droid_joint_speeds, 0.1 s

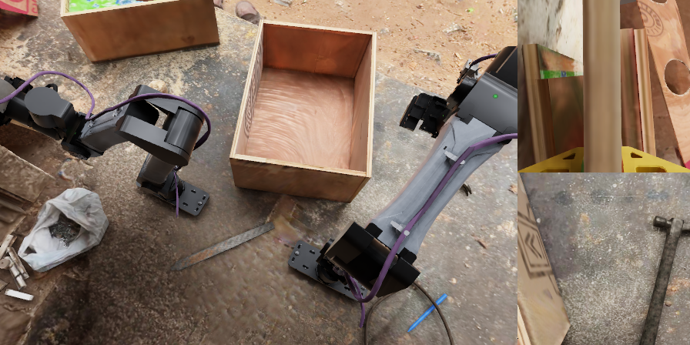R joints -13 78 98 -82 -5 -12, 281 -280 313, 47 -2 -88, -1 -100 2, 93. L joints 103 63 23 62 6 -15, -59 571 343, -10 92 38, 98 2 20, 12. Camera -166 -124 866, 35 18 -92, 46 -89 0

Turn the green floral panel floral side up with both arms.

[0.00, 0.00, 0.00, 0.00, 0.00, 0.00, 0.00, 0.01, -0.02, -0.01, -0.01, 0.01, -0.01, 0.93]
